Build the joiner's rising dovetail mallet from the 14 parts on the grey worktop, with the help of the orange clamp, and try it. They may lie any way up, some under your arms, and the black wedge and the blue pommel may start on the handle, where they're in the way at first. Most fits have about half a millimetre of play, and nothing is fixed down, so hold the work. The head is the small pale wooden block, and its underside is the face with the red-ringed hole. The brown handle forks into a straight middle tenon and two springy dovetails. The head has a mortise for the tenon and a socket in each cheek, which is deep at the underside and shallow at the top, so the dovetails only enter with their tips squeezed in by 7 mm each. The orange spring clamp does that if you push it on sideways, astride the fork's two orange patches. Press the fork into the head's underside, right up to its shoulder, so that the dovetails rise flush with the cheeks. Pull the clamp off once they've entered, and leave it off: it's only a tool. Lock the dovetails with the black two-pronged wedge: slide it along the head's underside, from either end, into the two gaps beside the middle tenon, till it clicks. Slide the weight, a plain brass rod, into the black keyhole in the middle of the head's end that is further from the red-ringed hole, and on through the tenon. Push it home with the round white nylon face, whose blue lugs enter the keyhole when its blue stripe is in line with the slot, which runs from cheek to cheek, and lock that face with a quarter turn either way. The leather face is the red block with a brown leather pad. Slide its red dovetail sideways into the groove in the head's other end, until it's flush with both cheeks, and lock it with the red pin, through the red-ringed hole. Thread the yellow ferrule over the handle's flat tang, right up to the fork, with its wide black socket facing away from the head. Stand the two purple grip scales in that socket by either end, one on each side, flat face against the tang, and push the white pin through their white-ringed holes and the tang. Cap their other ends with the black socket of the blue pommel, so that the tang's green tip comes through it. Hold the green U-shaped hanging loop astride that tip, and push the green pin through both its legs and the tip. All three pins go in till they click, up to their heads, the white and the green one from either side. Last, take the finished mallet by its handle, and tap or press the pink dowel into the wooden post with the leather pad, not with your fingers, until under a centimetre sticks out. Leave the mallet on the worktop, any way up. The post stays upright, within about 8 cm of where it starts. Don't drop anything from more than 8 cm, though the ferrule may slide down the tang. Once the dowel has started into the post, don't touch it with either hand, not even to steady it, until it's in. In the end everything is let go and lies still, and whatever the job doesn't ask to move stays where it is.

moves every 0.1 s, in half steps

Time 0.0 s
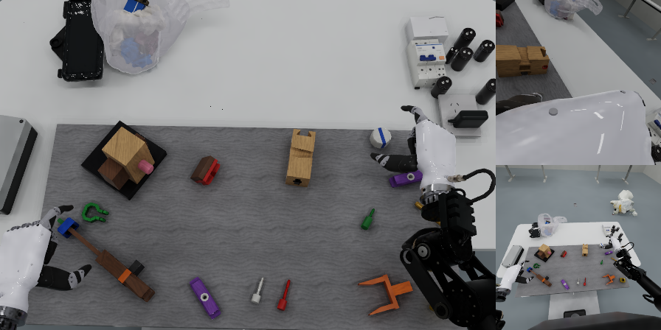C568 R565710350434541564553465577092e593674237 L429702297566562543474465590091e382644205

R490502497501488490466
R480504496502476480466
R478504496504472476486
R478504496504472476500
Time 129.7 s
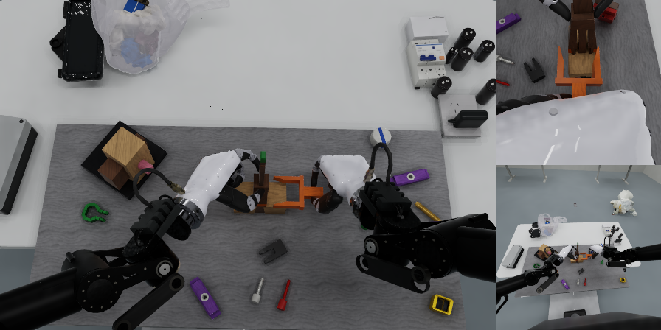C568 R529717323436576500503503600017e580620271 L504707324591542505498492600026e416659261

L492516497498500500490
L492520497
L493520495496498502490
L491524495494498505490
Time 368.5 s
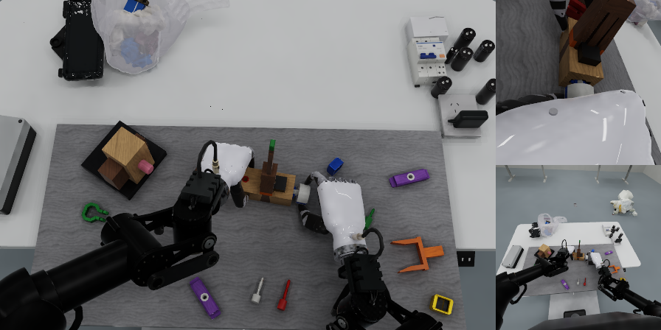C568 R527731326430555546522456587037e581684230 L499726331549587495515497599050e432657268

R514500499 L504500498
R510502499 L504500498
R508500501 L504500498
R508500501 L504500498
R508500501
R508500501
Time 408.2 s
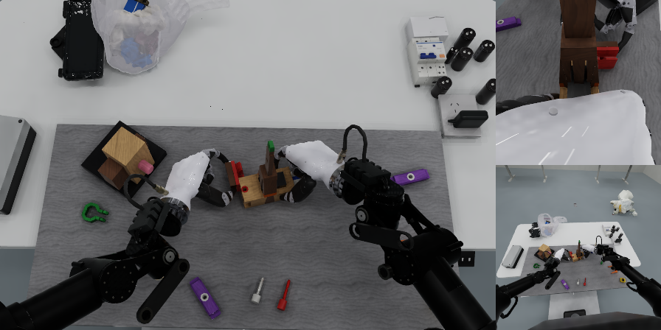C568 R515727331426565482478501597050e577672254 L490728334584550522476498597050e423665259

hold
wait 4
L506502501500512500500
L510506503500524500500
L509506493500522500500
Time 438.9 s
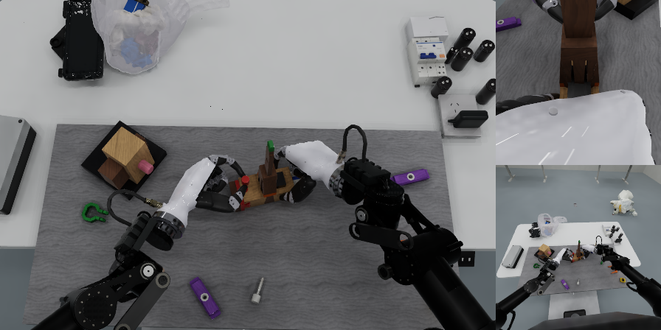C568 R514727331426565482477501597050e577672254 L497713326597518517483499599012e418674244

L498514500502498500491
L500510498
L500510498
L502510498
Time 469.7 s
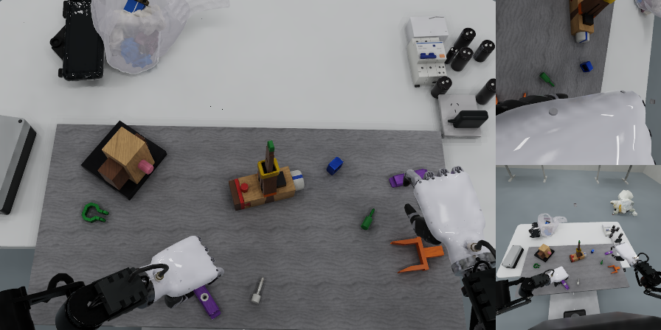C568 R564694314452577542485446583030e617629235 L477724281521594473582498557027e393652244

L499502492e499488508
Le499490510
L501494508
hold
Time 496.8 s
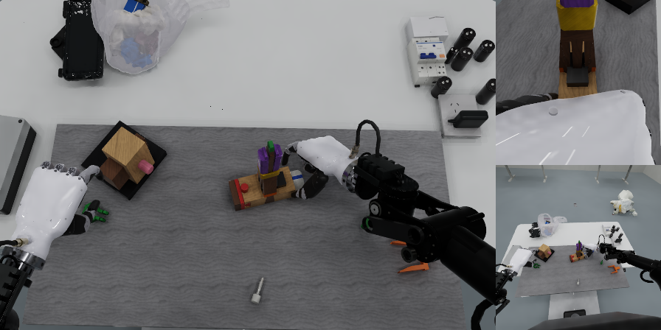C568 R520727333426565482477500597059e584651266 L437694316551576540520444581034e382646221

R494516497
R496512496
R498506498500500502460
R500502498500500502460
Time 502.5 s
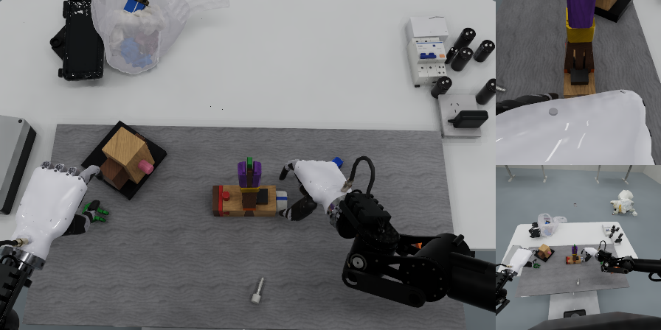C568 R516720322424565503503499600059e589645265 L437694316551576540520444581034e382646221

hold
hold
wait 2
R494516501498500500500
R488526501
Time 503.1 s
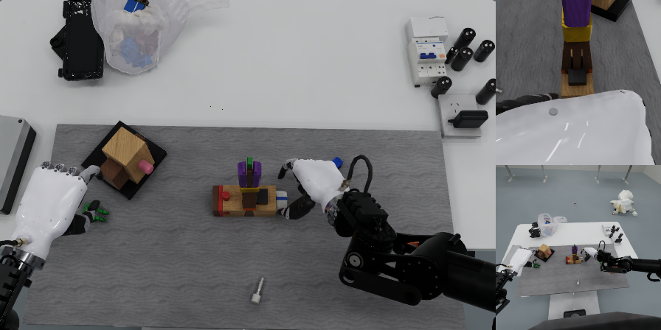C568 R515721323424565503503499600059e588646265 L437694316551576540520444581034e382646221

R486530497
R488524497
R492518497
R492516499e485496509
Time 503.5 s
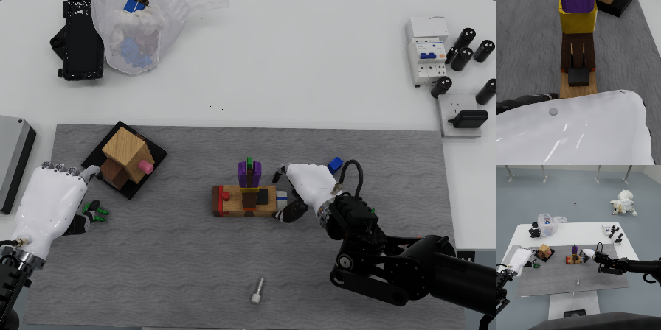C568 R513726323424565503503500600059e585649266 L437694316551576540520444581034e382646221

R494516499e485494509
R492512501
R492514501
R494512499
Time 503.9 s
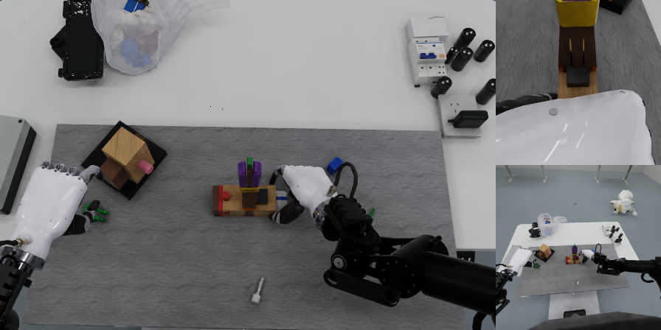C568 R511728323424565503503500600059e582649267 L437694316551576540520444581034e382646221

R498506498500498500460
R500502498500498500460
R502502500500500500460
R500502498500500500460
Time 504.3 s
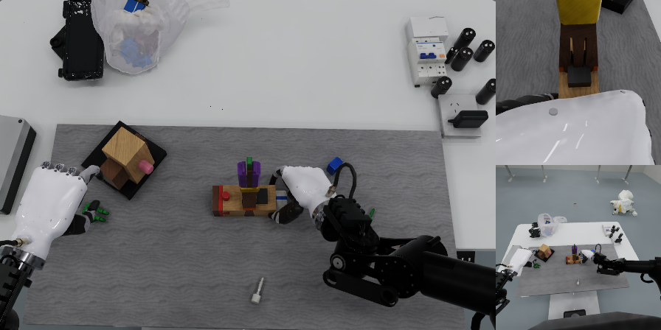C568 R511729323424565502503500600049e582650267 L437694316551576540520444581034e382646221

R500502498500500500460
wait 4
R501496508
R501490516
R500490526
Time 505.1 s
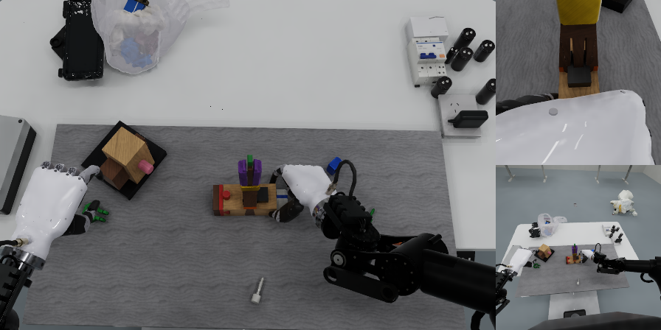C568 R511729324424565501502500600049e582649267 L437694316551576540520444581034e382646221

R499492530
R495492529
R494492523
R496492520502502502490
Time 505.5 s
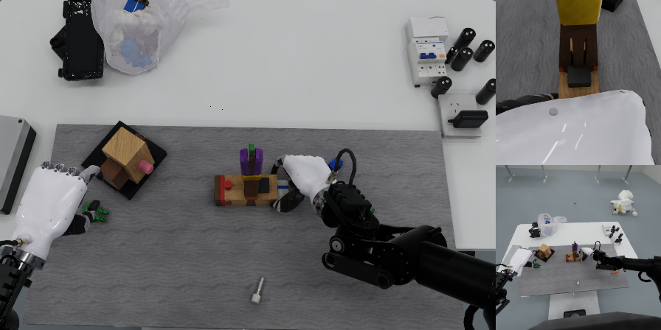C568 R512729329425566502503500600049e580649268 L437694316551576540520444581034e382646221

R494492519e487490509
R493498515e487492507
R495504511
R496504504
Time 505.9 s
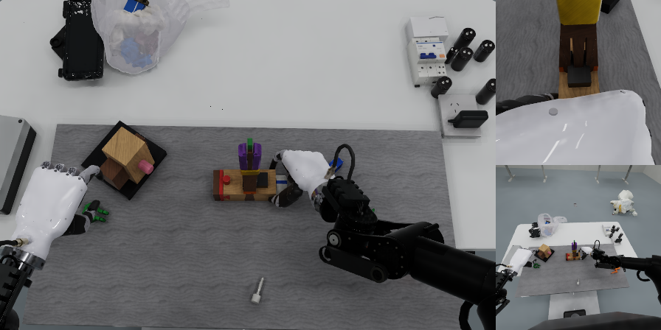C568 R511729331424565503503500600049e578649269 L437694316551576540520444581034e382646221

hold
hold
hold
hold
R500502500500502500519
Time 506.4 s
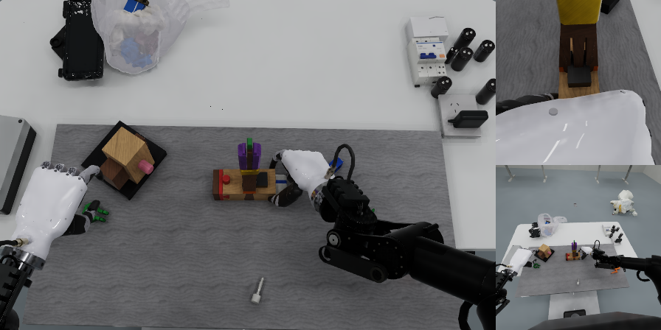C568 R511729331424565503503499600049e578649269 L437694316551576540520444581034e382646221

R500502500500502500519
R500502498498500500516
R500500500500500500505
hold
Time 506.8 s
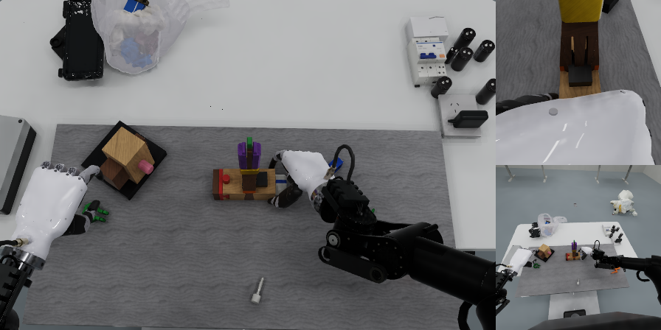C568 R511729331424565503504499600058e578649269 L437694316551576540520444581034e382646221

hold
hold
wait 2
R516478499
R534456499
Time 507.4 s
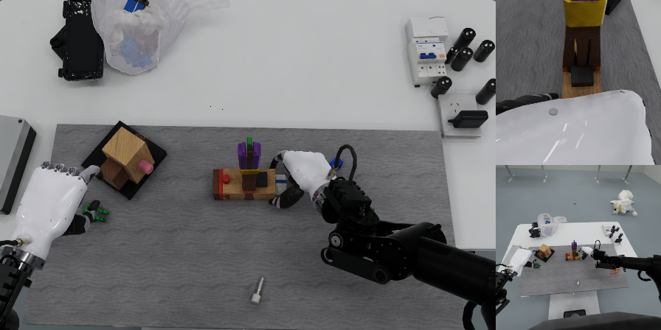C568 R513726330424565503503500600058e580647269 L437694316551576540520444581034e382646221

R546446500500496500465
R546446494502492500465
R528462477504480500487
R513480463506470497500
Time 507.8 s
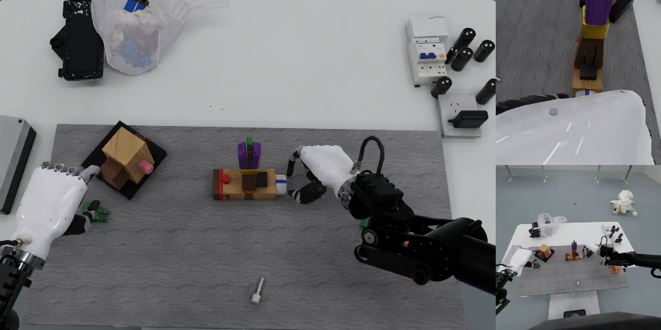C568 R519718327425565495492498600026e589640267 L437694316551576540520444581034e382646221

R502494454506466497500
R498498456506464497500
R496502456506464497500
R494504458504466496500
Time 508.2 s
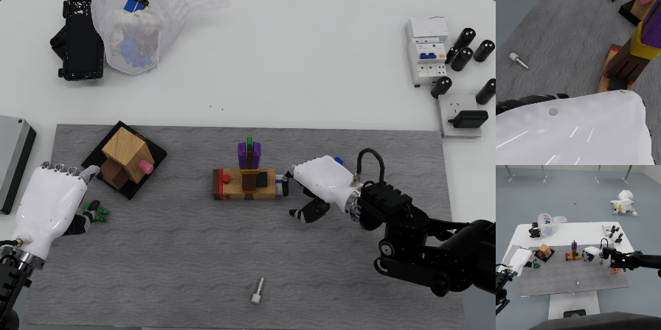C568 R518718317429568479466494594026e592637265 L437694316551576540520444581034e382646221

R490506459504464496500
R488506461504464496500
R488508461504466496500
R484506461504464496500
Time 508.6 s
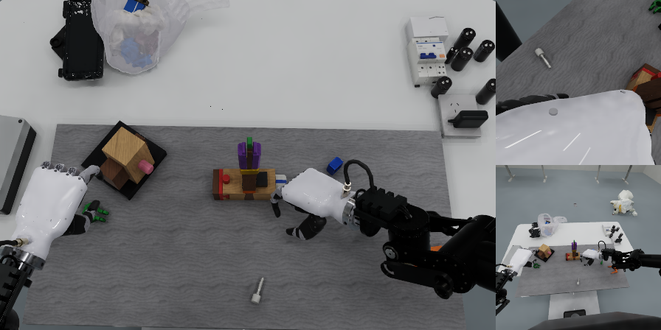C568 R515719308439570463442493581026e592636265 L437694316551576540520444581034e382646221

R484508461502464496500
R485508463502464496500
R483510463502464496500
R483508463504464496500
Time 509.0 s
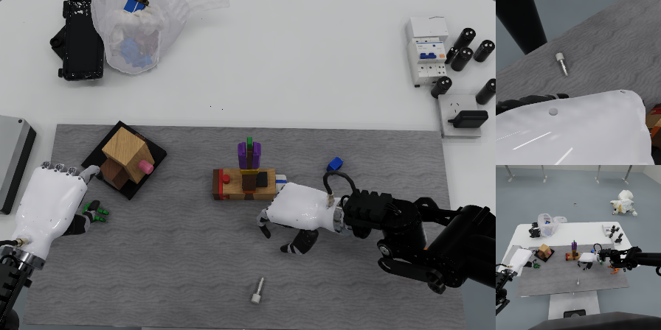C568 R511721300453573449423494563026e588635268 L437694316551576540520444581034e382646221

R482508461504464496500e469490517
R483508463502464496500e465490517
R483508463503462494500
R483508463503464494500
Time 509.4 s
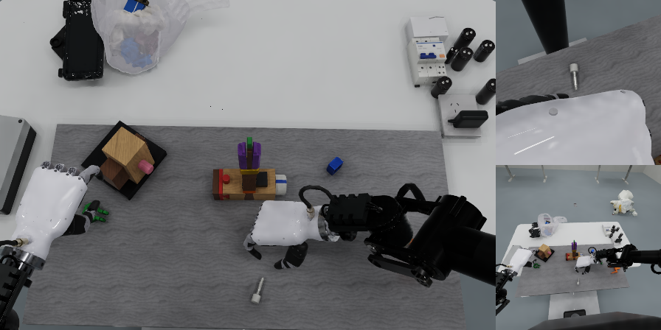C568 R508723292471575441408496540026e582634271 L437694316551576540520444581034e382646221

R488504479502480498500
R490504483500482498500
R490506479502478498500
R488506477502478498500
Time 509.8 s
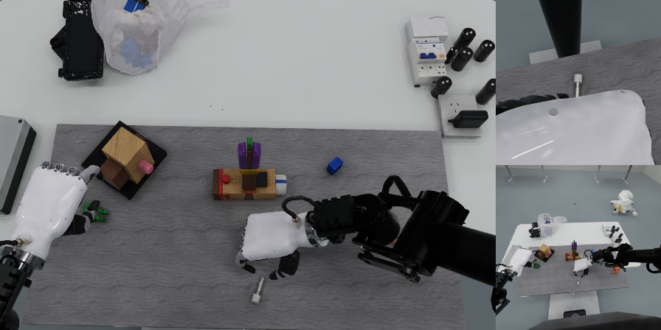C568 R506724288480576438404497527026e578634272 L437694316551576540520444581034e382646221

R493502489502486498500
R493502493502490498500
R495502490500488498500
R495502486500486498500
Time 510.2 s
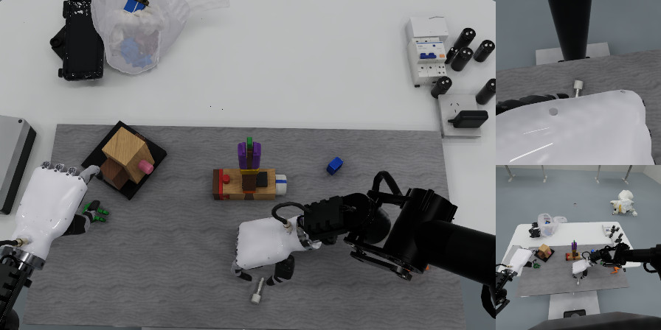C568 R504725284488576437401499516026e575635273 L437694316551576540520444581034e382646221

R495502490502488498500
R493502489502488500500
R495502490500488500500
R497502494500494500500
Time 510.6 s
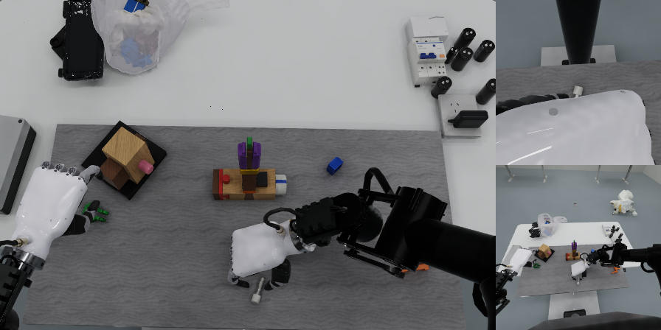C568 R503725282494577436400499509026e572635274 L437694316551576540520444581034e382646221

hold
hold
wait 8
R500500498500498498500
hold
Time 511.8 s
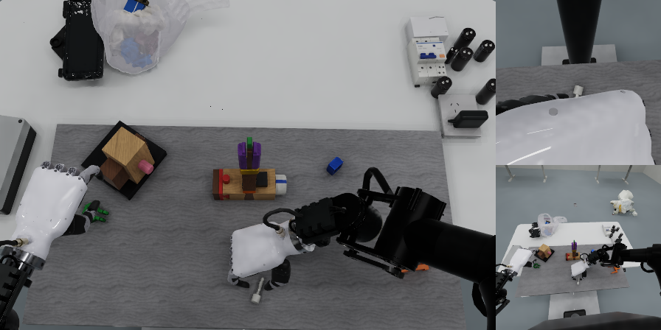C568 R503725282495577436400500508026e572635274 L437694316551576540520444581034e382646221

hold
hold
hold
hold
hold
hold
hold
R500500502500502500500
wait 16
R500500498
hold
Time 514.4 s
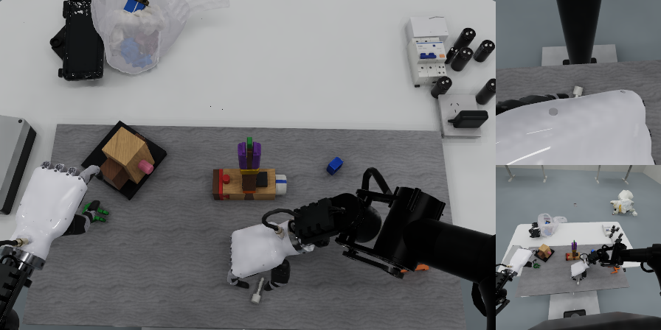C568 R503725282495577436400500508026e572635274 L437694316551576540520444581034e382646221

hold
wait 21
R500514496
R499528490
R499532486
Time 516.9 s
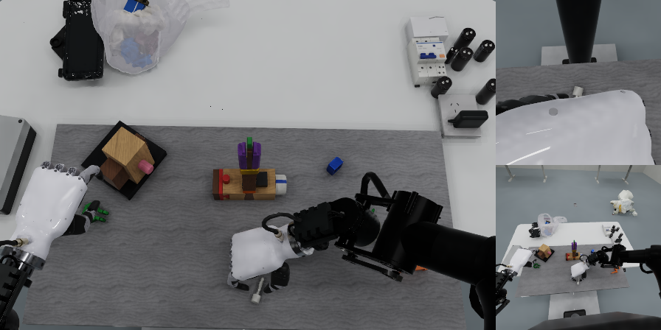C568 R503729281495577436400500509026e572636274 L437694316551576540520444581035e382646221

R499518492
R499514494
R497516494
R499518492
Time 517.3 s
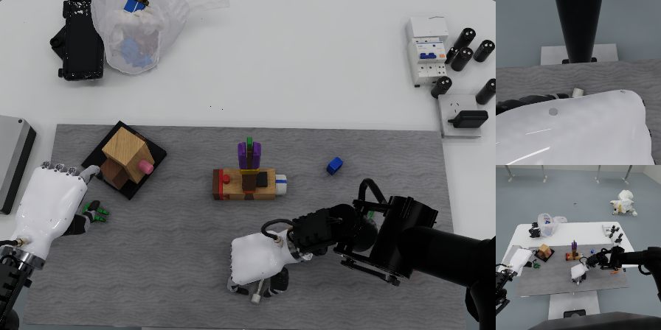C568 R503732280495577436400500509026e571639274 L437694316551576540520444581035e382646221

R499516494
R500510496
R498510496
R498512496
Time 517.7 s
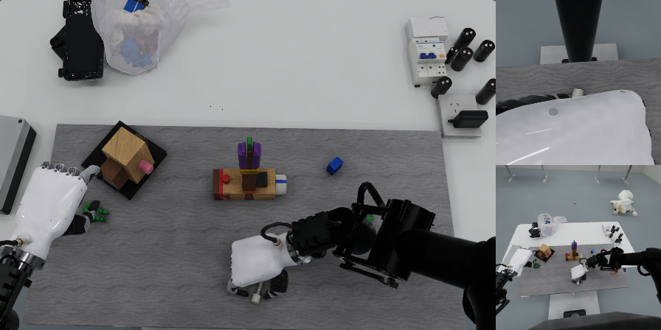C568 R503734279495577436400500509026e571640274 L437694316551576540520444581035e382646221

R500510496500498502491
R500504498500498502491
hold
hold
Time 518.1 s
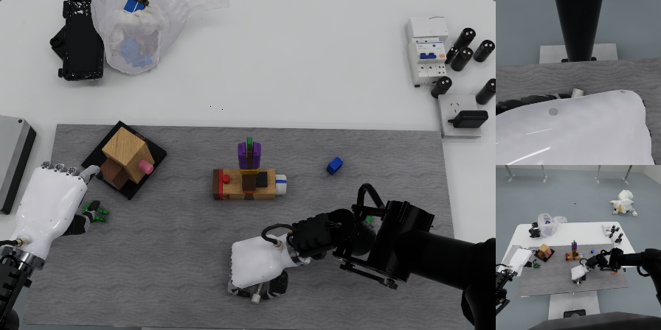C568 R503734279494577436400499508020e570641273 L437694316551576540520444581035e382646221

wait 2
R500502498
R500504498
R500504500500500500483
R500502500500500500483
R500500500500500500489
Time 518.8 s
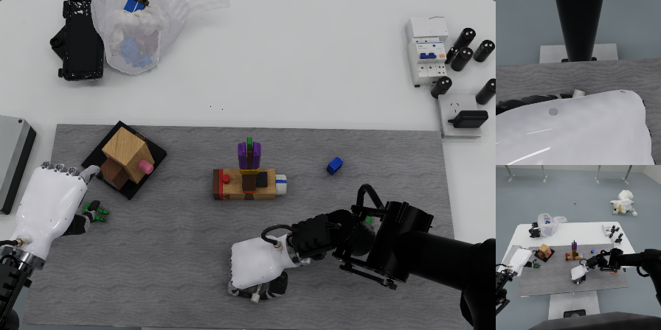C568 R503735279494577436400499508014e571641273 L437694316551576540520444581035e382646221

R500500500500500500489
R500500500500500500489
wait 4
R500470500
R500440500
R504440518502518500490
R509456527500534502490
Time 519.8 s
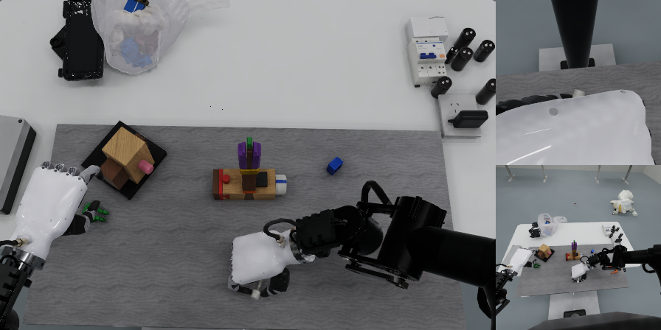C568 R503726280490577437401500516014e575635273 L437694316551576540520444581035e382646221

R513476529500538502490
R513486529500540500490
R513492527500540500490
R512496525500538502490
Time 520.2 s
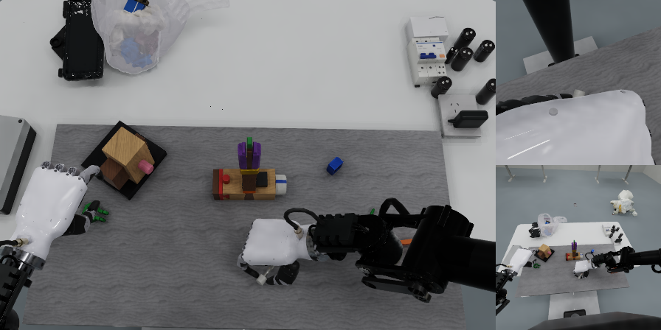C568 R506724286472577443410499543014e582633271 L437694316551576540520444581035e382646221

R510496525498538502490
R510496525498540502490
R510496525500540500490
R510498525500540500490
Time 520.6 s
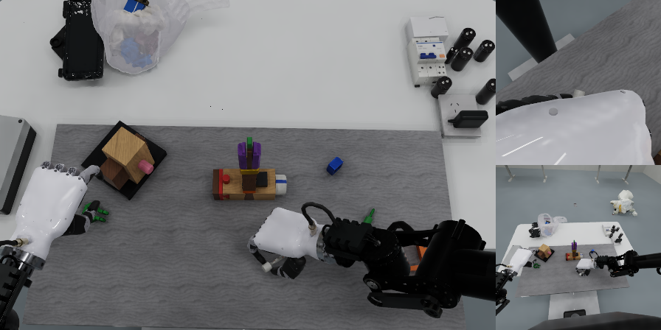C568 R509724291457577453426499567014e587633269 L437694316551576540520444581035e382646221

R510496525500538502490
R510498525498538502490
R510498525498538502490e502502500
R510498525500540500490e498502500
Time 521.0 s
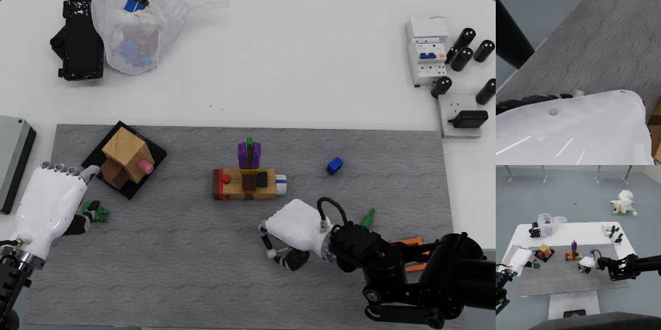C568 R511724296445576465445499583014e588634268 L437694316551576540520444581035e382646221

R510500521500538498490
R506500520500538502490
R506502522500538502490
R506504522498538500490
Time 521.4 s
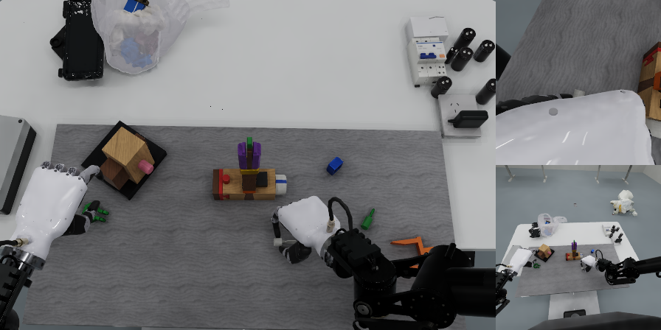C568 R514724302438577485475499597014e587637268 L437694316551576540520444581035e382646221

R504512520498536500490e471510513
R504516518500530502490e469510513
R505516514500520500490
R501516506500510500490
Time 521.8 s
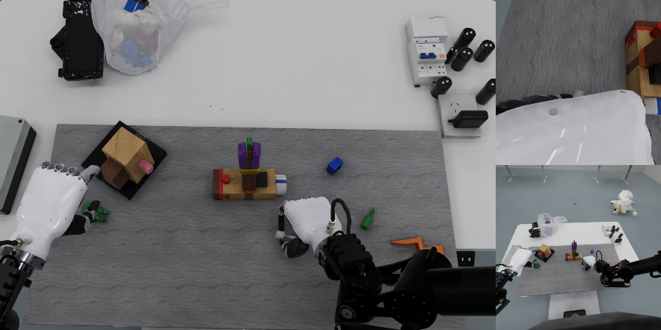C568 R515727306436577496493499600014e582640270 L437694316551576540520444581035e382646221

R498516500
R500514500
R502516500e486500505
R500516500e484500505
